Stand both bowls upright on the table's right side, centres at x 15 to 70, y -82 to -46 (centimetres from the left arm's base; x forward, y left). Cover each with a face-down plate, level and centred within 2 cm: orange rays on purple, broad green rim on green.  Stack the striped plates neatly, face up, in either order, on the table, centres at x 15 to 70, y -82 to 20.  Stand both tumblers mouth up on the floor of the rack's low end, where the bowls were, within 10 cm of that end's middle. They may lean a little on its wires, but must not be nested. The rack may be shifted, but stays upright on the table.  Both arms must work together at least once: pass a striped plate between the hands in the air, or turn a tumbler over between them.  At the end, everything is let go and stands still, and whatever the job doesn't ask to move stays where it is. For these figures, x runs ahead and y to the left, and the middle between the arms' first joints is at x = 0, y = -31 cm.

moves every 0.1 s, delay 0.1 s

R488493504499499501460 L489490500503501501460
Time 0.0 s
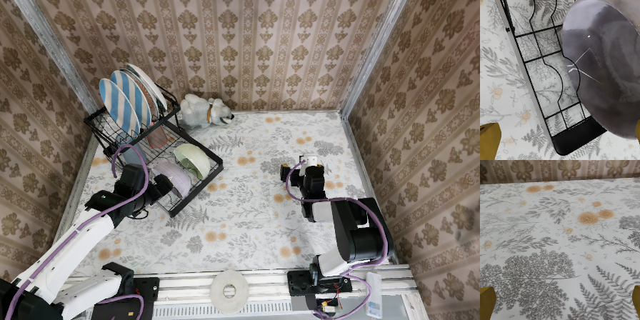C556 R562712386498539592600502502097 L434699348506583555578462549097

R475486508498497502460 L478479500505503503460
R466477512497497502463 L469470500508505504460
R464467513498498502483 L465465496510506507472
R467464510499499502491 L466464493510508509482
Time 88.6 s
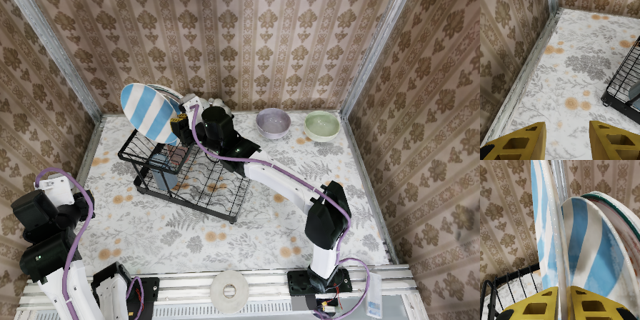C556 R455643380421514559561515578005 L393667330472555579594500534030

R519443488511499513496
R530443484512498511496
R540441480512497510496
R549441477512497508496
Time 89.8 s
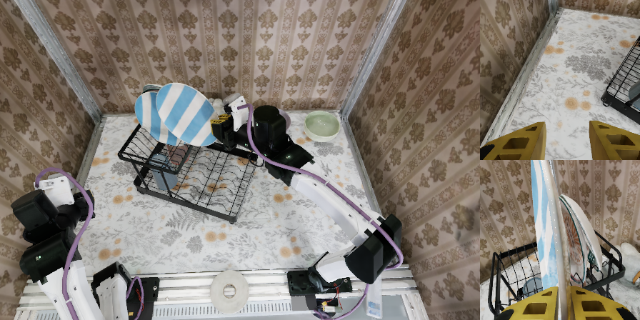C556 R487635371422517560562514577005 L393667330472555579594500534030

R540469476506497505496
R538472476505497505496
R539465480501501509496
R540459484496505513496
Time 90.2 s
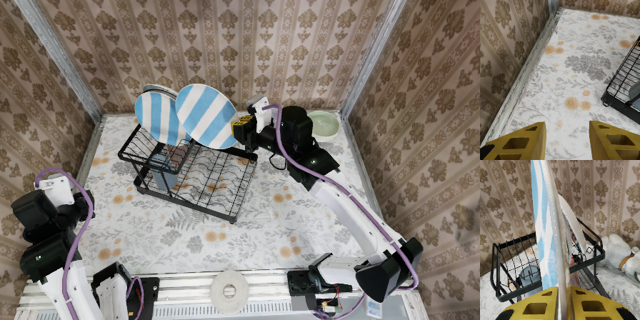C556 R500633367423519561564516575005 L393667330472555579594500534030

R536463492492509516496
R533463497491512517496
R529462497492512518496
R529462497492514518496
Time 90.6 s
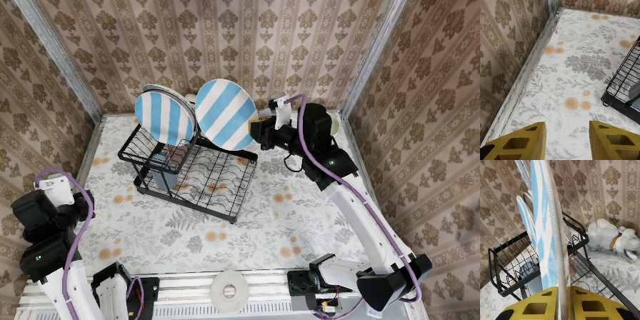C556 R511632368429526566570533563005 L393667330472555579594500534030

R530463496492516519496
R531464496493517520496
R531472496493517520496
R531478497493517520496
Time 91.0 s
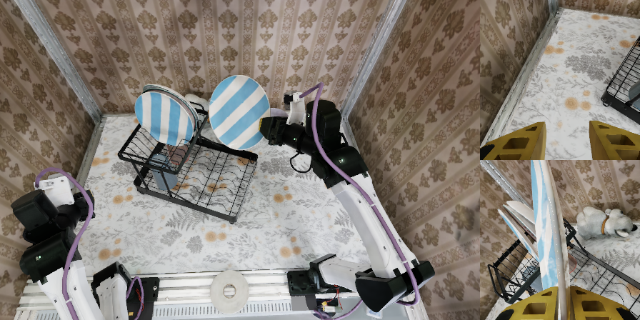C556 R519633369437532571575551543005 L393667330472555579594500534030

R529487498493517519496
R526497500492517518496
R526504501493517518496
R527509504494518519496
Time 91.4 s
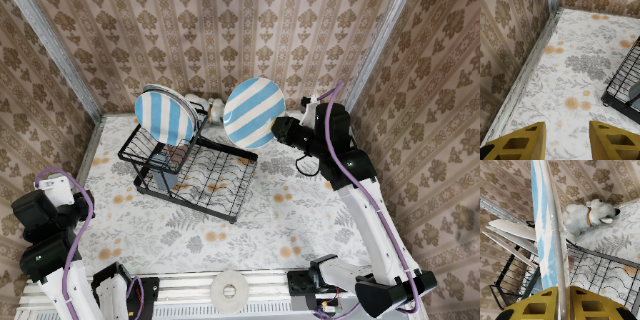C556 R528636369446537576573566519005 L393667330472555579594500534030

R528512507496519520496
R528511509499520521496
R524509508503518519496
R520504509507516517496
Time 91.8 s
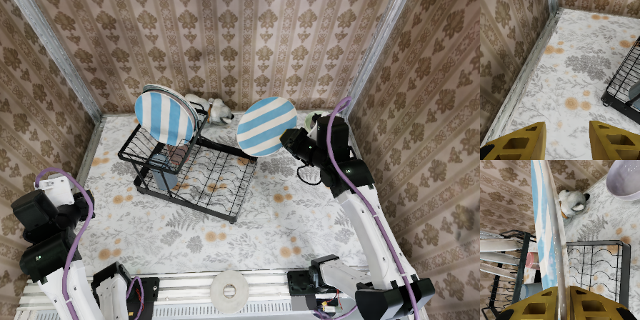C556 R537652369457548577565575489005 L393667330472555579594500534030

R517500510510514516496
R516498509511513515496
R516499509512513514496
R516500508512513513496
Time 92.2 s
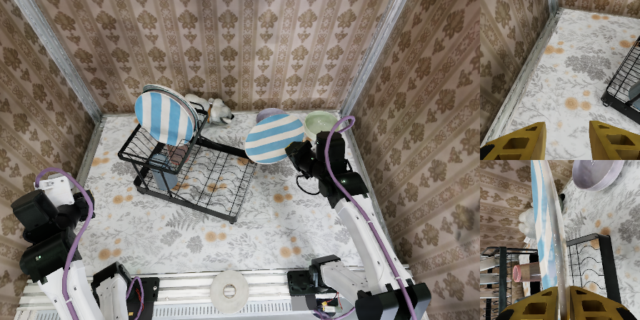C556 R542666368464552577554579471005 L393667330472555579594500534030

R515502507512513512496
R515503506512513512496
R516502507512512512496
R516502506512512512496
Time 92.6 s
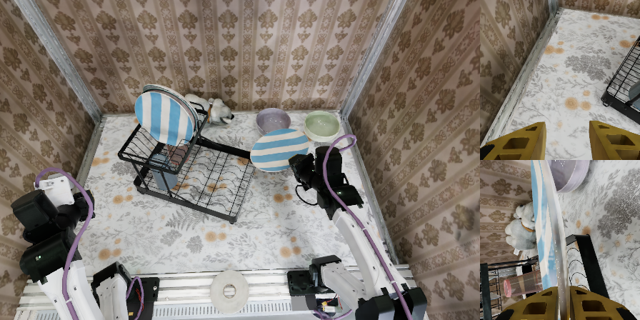C556 R547679365470556577544580459005 L393667330472555579594500534030

R516503506512513511496
R514503505512512511496
R514505504512512510496
R515506504512513510496
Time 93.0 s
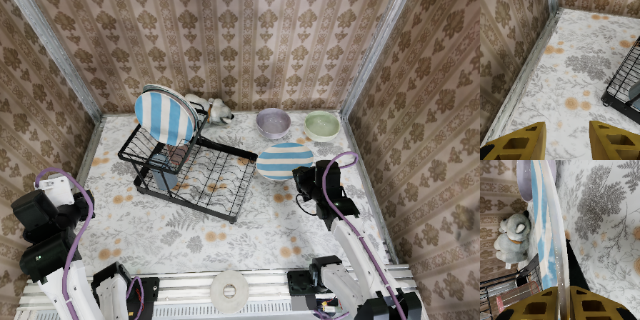C556 R552692362475559577532580449005 L393667330472555579594500534030

R514504505513512509496
R512505506513511509496
R512506507514510508496
R509496511515508506496
